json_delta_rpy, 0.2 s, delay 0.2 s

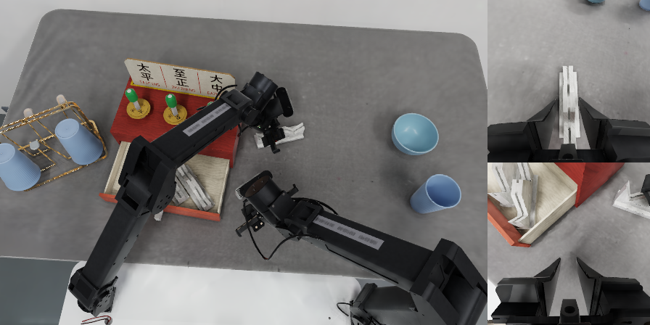R 229 -49 43, 35 29 -89, 63 -77 -1, 30. L 445 -99 41, 18 -54 -82, -95 -31 0, 38. Camera -1 -8 876, 38 0 -92, 5 -100 2

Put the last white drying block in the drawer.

{"right": {"grip": 0.34}, "left": {"position": {"x": -0.4, "y": -0.6, "z": 3.1}, "rotation": {"roll": 0.2, "pitch": 0.0, "yaw": 0.0}, "grip": 0.03}}
